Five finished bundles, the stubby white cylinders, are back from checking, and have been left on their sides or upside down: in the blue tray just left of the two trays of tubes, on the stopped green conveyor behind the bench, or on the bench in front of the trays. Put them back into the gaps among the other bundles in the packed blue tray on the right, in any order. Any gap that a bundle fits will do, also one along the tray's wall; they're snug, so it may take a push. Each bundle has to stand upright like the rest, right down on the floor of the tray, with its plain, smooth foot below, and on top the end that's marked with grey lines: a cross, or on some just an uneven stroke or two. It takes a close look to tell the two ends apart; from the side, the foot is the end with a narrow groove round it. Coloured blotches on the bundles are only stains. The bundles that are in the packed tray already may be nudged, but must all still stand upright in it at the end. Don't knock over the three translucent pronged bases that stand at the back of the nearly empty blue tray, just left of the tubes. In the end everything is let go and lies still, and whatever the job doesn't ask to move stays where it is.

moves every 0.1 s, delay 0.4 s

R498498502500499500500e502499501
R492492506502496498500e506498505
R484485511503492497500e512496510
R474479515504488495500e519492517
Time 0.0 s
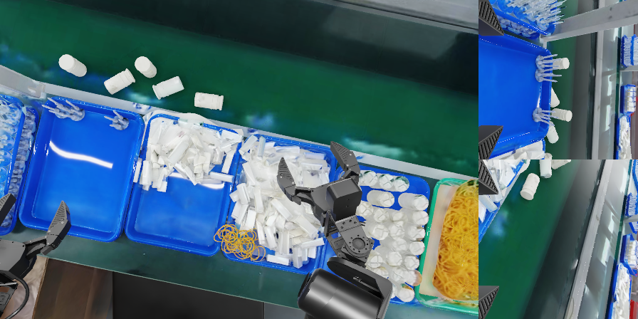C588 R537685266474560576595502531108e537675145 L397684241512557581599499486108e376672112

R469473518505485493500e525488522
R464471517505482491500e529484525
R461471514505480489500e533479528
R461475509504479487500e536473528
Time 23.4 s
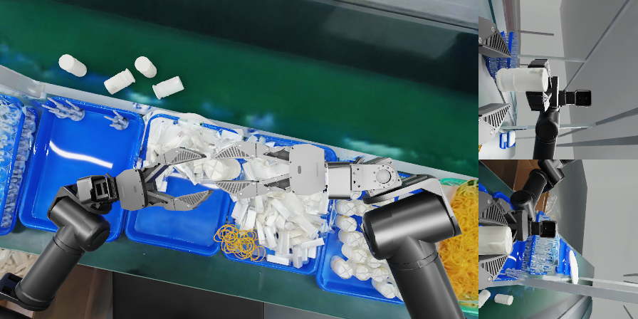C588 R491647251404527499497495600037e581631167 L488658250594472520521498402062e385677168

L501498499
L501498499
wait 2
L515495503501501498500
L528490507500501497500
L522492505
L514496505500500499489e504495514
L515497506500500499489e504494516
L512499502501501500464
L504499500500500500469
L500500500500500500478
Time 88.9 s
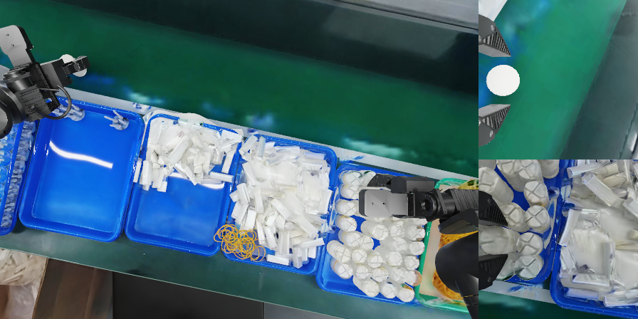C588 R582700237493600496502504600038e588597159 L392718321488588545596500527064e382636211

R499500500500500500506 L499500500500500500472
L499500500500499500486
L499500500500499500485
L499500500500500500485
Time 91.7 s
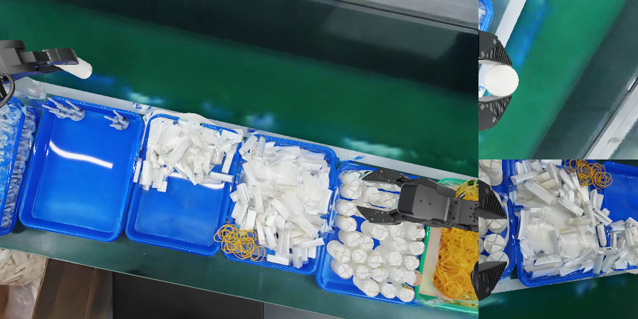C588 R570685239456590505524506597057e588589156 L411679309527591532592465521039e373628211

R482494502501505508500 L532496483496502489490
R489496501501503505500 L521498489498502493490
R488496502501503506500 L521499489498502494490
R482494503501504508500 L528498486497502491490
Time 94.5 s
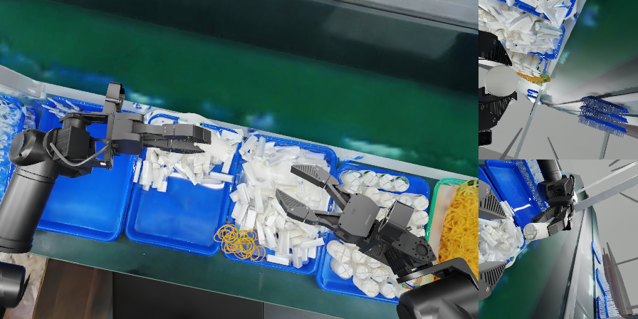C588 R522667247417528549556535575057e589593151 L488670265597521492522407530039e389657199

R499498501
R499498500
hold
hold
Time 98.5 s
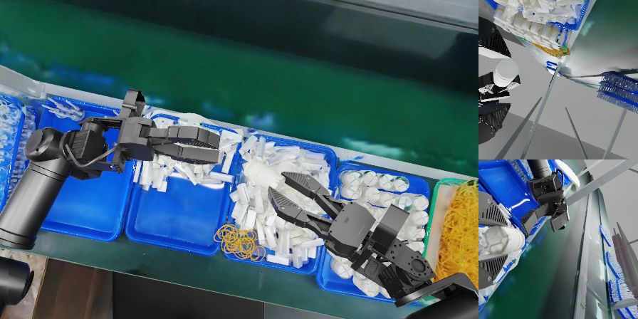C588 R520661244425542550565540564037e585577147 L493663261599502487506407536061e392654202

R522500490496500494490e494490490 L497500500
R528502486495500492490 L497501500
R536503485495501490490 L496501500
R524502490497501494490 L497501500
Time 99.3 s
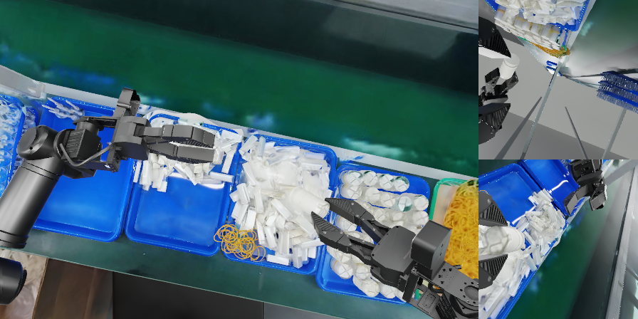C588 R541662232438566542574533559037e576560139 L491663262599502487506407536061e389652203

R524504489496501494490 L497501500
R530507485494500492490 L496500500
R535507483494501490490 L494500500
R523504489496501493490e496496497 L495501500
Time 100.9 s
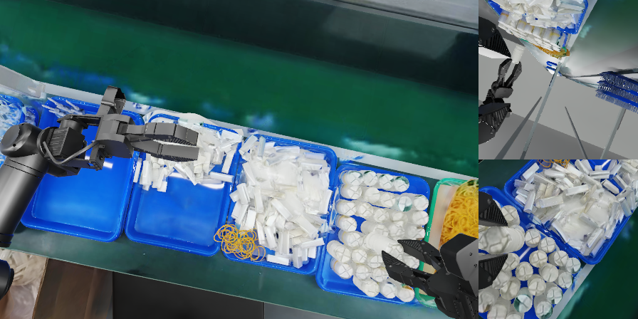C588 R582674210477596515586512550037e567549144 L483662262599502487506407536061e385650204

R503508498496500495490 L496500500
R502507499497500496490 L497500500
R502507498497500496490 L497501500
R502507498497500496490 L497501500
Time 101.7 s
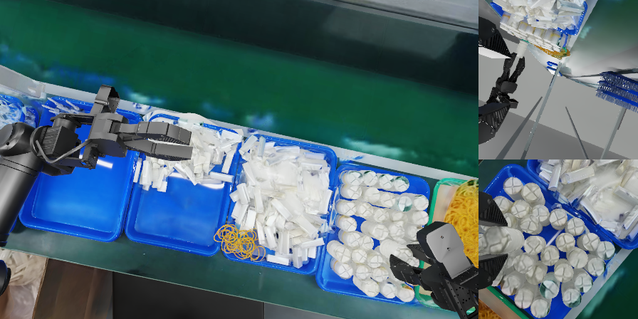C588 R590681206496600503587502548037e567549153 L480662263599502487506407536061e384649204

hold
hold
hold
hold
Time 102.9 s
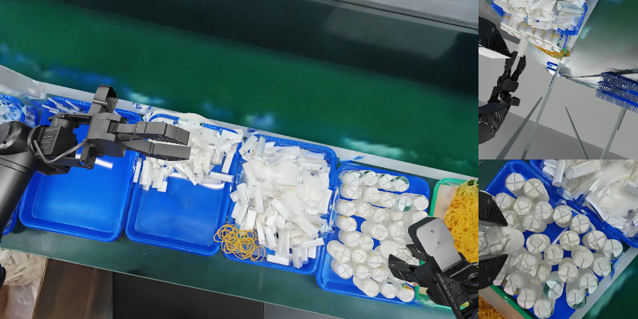C588 R591683205500600500587500548037e567550157 L479662263599502487507407536061e382648204

R499503499
R499503500
R499504500
R498503500
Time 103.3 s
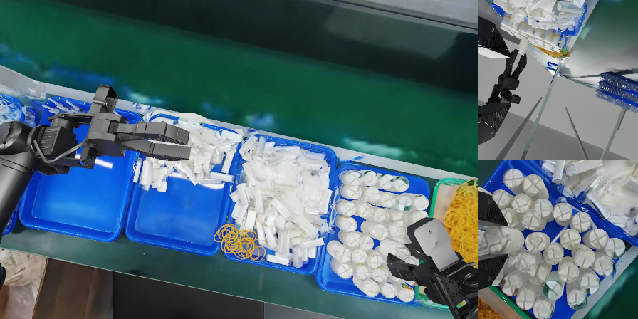C588 R591686205500600501588500548037e568551157 L479662263599502487507407536061e382648204

R498503501
R498503501
R498505500
R499506500
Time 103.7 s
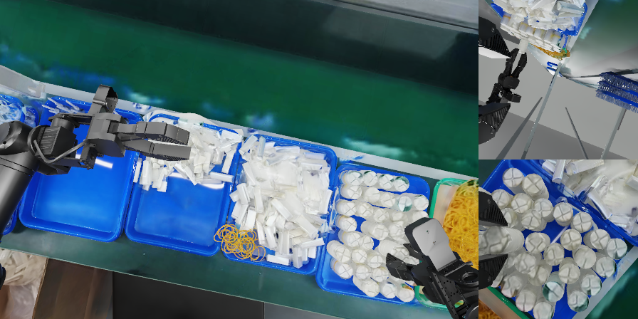C588 R591687205500600501588500548037e569552157 L479662263599502487507407536061e382648204

R500507500
R500507500
R500505500
R500505500
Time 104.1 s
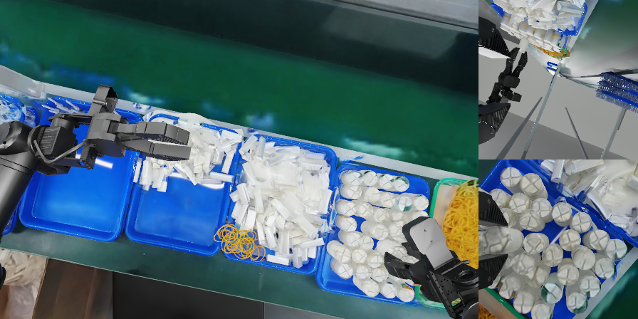C588 R590688205500600501588500548037e570553158 L479662263599502487507407536061e382648204

R500507501
R500505501
R500505500
R500507500
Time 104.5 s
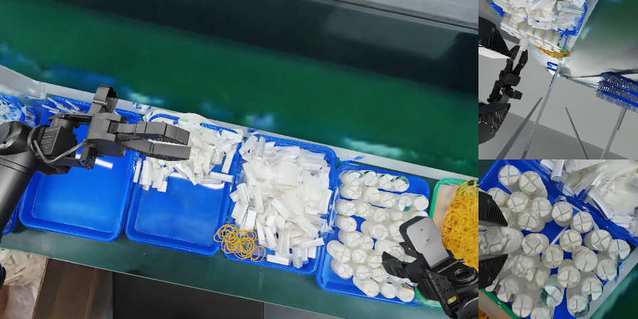C588 R590691205499600501588500548037e571554158 L479662263599502487507407536061e382648204

R500506500
R501505500
R501506501
R500505500
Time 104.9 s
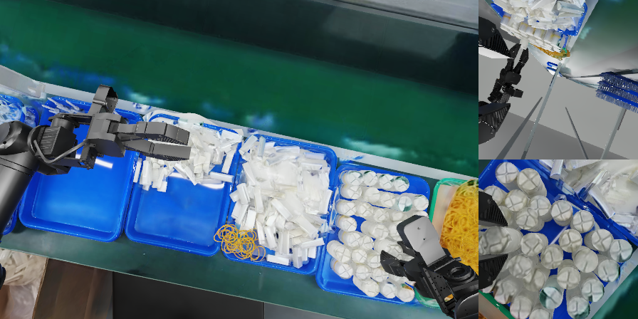C588 R590693205500600501588500548037e572556159 L479662263599502487507407536061e382648204

R500506500
R500507500
R501505500
R501505500
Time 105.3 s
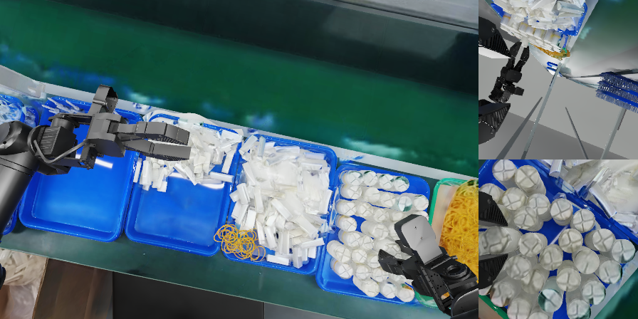C588 R590695205499600501588500548037e573558160 L479662263599502487507407536061e382648204

R500507500
R500506500
R501505500
R501506500
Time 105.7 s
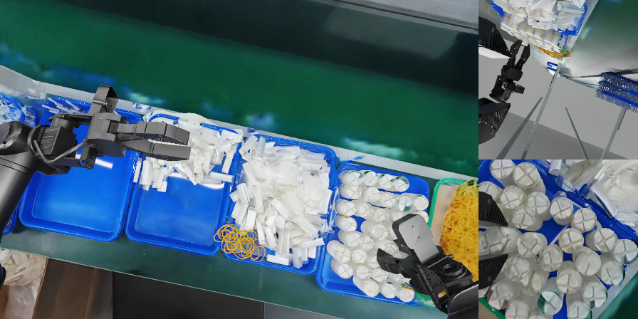C588 R590697205499600501588500548037e574559161 L479662263599502487507407536061e382648204

R501505500
R501503500500500500514
R501501500500500499510
R500500500500499499507
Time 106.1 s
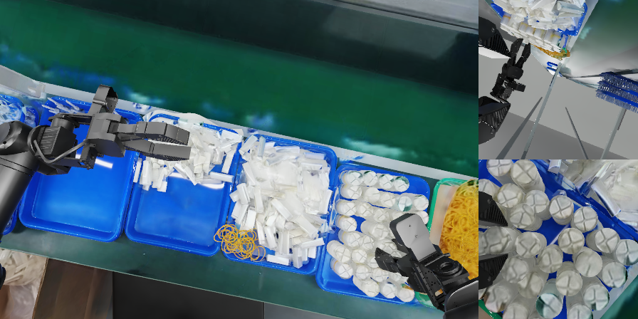C588 R590700205499600501588500548037e575561161 L479662263599502487507407536061e382648204

hold
hold
hold
hold
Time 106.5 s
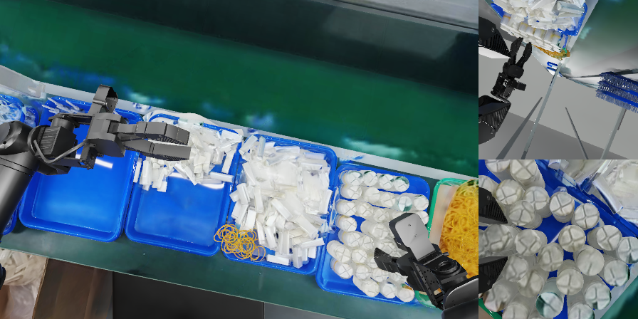C588 R591701205500600501588499548045e575561161 L479662263599502487507407536061e382648204

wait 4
R500489500
R499478500
R501484501501501500465
R501495500500501500465
R500500499500501500473
R500500500500500500489
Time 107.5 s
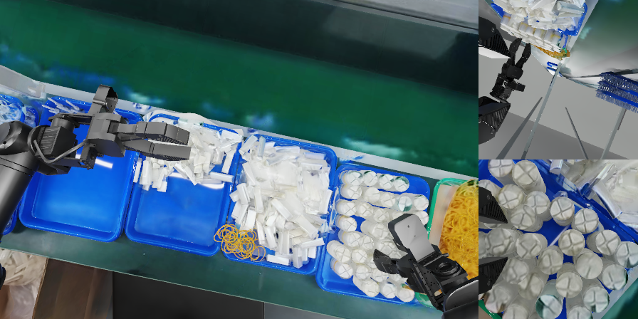C588 R590698205500600500587500549045e574560161 L479662263599502487507407536061e382648204

hold
hold
hold
hold
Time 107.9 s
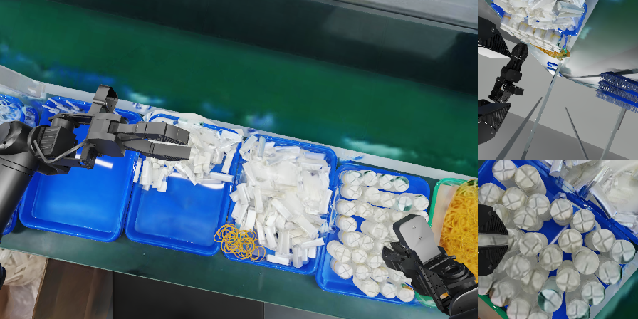C588 R590695205500600501587500549012e573557160 L479662263599502487507407536061e382648204

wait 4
R501502500
R501504500
R500506499
R500507499
R500506500
R500506500
R500506500
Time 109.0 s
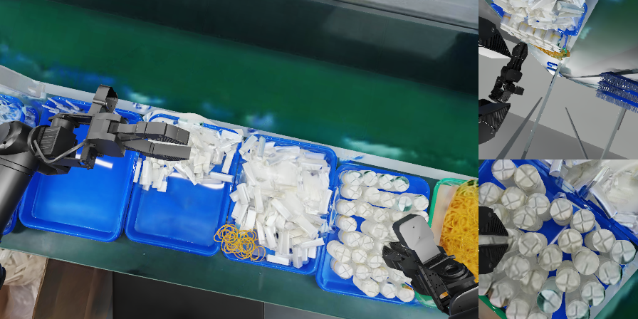C588 R590696205500600501587500549010e573558160 L479662263599502487507407536061e382648204

R500506500
R500506501
R500506501
R500506500
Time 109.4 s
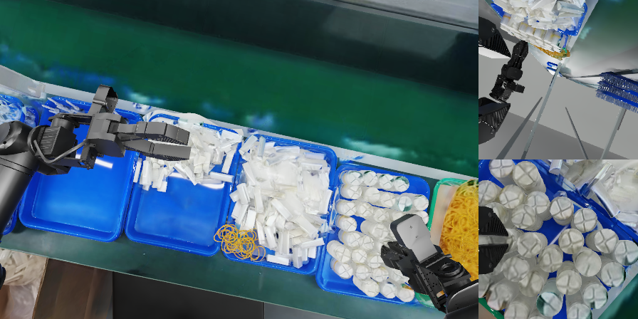C588 R590698205500600501587500549010e574560161 L479662263599502487507407536061e382648204

R500506500
R500502500
R500500499
hold
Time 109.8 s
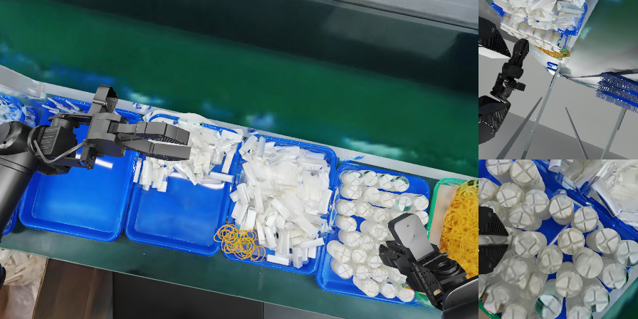C588 R590700205500600501587500549010e575561161 L479662263599502487507407536061e382648204

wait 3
R500488499
R500475499
R501466502501500500540
R501464501501500500540
R501465502500501499540
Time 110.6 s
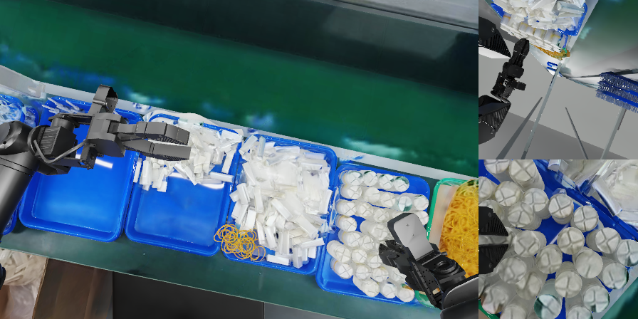C588 R590700205500600501587500549010e575561161 L479662263599502487507407536061e382648204

R501467502500501499533
R500481503501499500521e493491490
R501494502501500500511e500499494
hold
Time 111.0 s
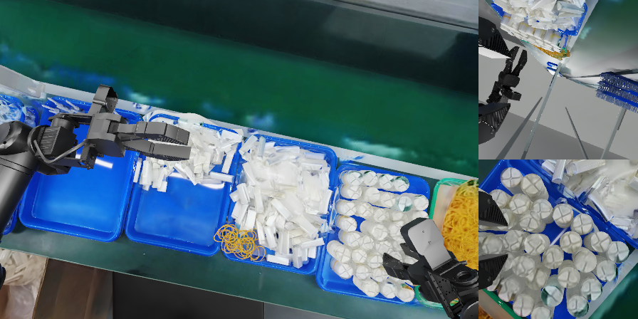C588 R590687205499600500587500549043e569553157 L479662263599502487507407536061e382648204

hold
hold
hold
hold
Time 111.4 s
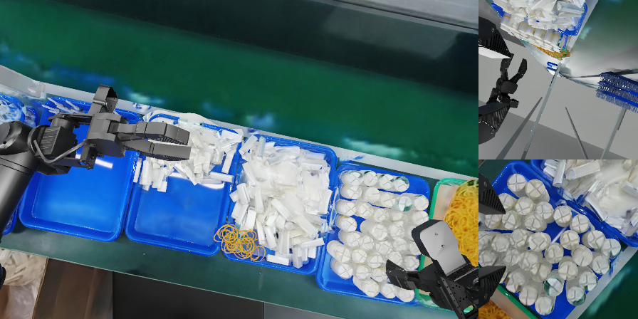C588 R591681205500600501587500548068e566549154 L479662263599502487507407536061e382648204

hold
hold
hold
hold
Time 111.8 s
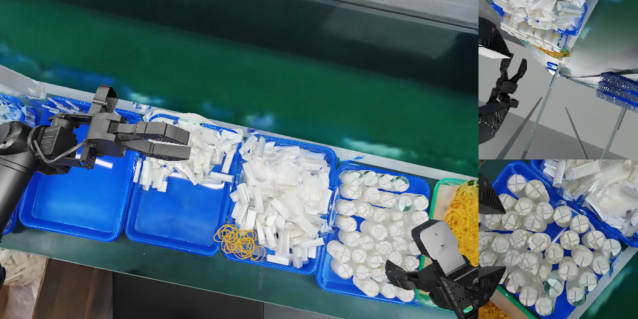C588 R591681205500600501588500548068e566549154 L479662263599502487507407536061e382648204

hold
hold
hold
hold
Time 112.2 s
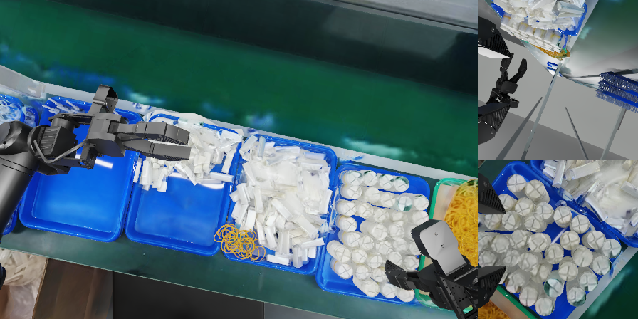C588 R591681205500600501588500548068e566549154 L479662263599502487507407536061e382648204

hold
hold
hold
hold
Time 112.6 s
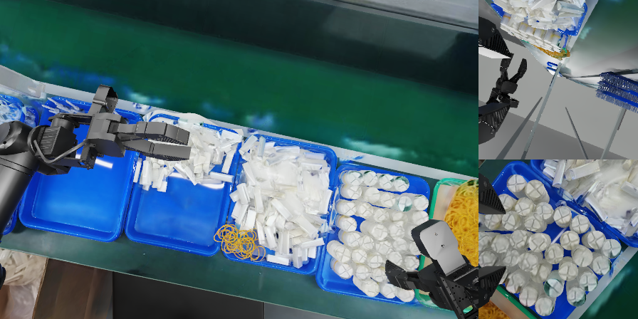C588 R591681205500600501588500548068e566549154 L479662263599502487507407536061e382648204

done
